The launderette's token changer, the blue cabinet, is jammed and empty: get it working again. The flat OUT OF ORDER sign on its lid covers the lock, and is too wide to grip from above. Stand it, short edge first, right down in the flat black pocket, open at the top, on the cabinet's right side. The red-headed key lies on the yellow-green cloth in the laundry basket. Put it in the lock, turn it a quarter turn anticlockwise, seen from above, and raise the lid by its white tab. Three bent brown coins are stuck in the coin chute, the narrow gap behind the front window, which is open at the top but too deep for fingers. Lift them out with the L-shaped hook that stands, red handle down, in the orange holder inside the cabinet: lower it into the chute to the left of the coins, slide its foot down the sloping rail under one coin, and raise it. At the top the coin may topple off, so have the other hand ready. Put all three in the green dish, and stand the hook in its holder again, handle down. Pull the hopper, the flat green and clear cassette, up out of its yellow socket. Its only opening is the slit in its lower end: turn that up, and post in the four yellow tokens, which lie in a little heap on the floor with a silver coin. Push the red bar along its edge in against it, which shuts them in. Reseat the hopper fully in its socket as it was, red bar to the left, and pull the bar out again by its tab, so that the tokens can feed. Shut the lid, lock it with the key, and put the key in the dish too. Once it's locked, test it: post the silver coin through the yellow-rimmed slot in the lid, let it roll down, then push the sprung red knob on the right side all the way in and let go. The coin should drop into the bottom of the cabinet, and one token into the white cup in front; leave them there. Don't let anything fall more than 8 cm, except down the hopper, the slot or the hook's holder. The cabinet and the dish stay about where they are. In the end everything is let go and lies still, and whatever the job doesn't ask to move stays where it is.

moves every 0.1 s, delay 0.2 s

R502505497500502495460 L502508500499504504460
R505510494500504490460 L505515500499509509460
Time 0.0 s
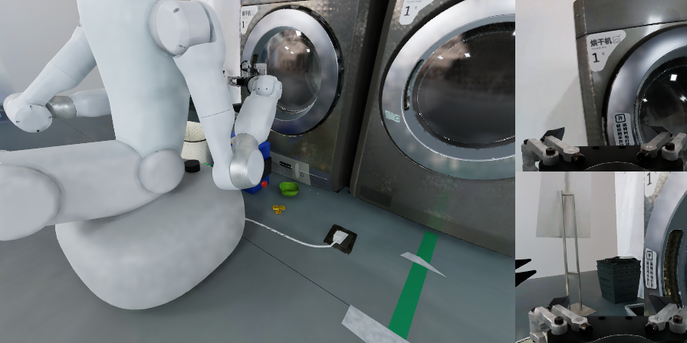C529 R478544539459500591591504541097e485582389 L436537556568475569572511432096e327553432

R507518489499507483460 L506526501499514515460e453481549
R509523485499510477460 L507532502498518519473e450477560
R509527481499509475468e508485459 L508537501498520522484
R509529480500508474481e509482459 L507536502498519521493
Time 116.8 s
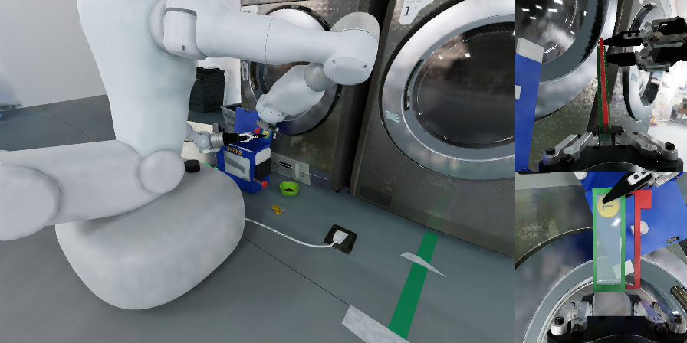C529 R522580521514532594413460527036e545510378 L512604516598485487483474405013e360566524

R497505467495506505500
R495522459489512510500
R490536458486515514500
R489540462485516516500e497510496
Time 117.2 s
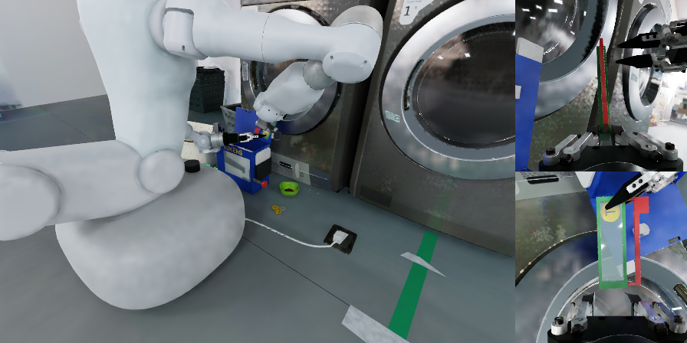C529 R521582510520540589418456538036e543509373 L512604516598485487483474405013e360566524

R489544463484516516500e498514501
R490539467485516515500
R490539468485517515500
R489541468485517515500
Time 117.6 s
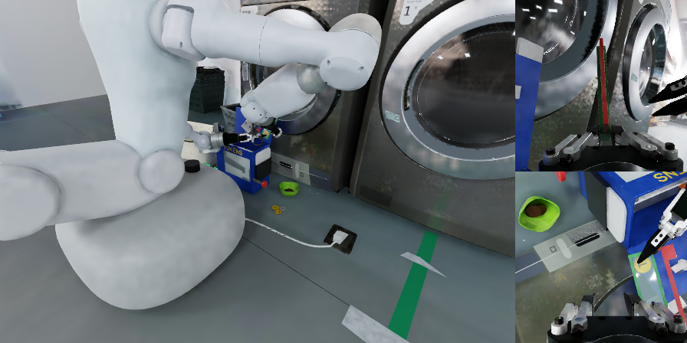C529 R518600493528565570442453567036e543512372 L512604516598485487483474405013e360566524

R490543471486516515500e500520510
R494545474485516514500e498523509
R501549482485517514500
R503551491486517514500
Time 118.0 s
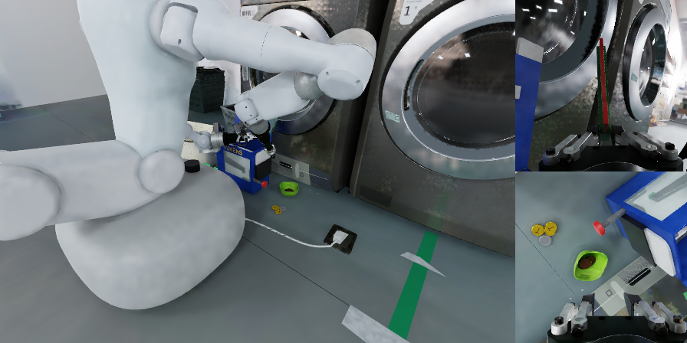C529 R514619478526586545471462588036e543519377 L512604516598485487483474405013e360566524

R508558499485518514500
R511561507485518514500
R514563514485517513500e490544538
R514565515485517513500e484547541
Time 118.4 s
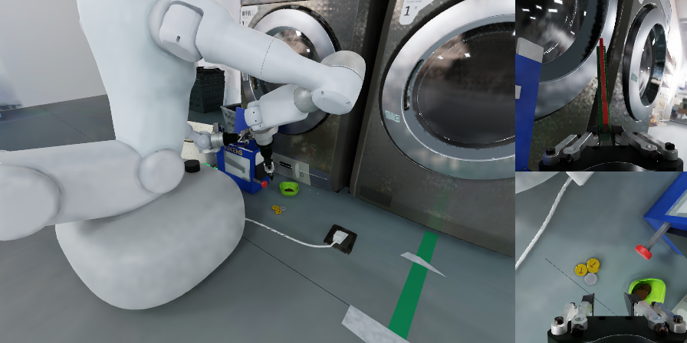C529 R515642476513597519502481598036e542531388 L512604516598485487483474405013e360566524

R511559515489514511500
R511552513493510506500
R505537505496505503500
R502524502
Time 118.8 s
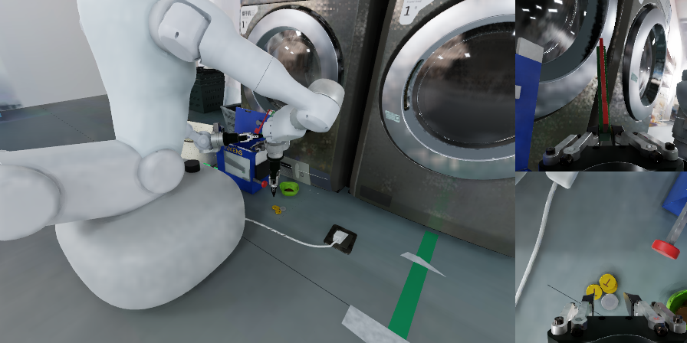C529 R519666480500600501522499598036e538544401 L512604516598485487483474405013e360566524

R502511501
R500504500
hold
hold
